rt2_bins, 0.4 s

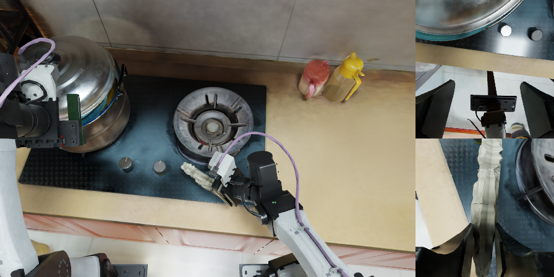R 234 -63 83, 38 75 -54, 89 -46 -2, 25. L 270 275 314, 48 -1 -88, 2 -100 2, 87. Camera -19 -36 895, 44 0 -90, 0 -100 0

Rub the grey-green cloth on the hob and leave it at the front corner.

0 133 150 132 127 128 108 255 128 128 128 128 128 128 0
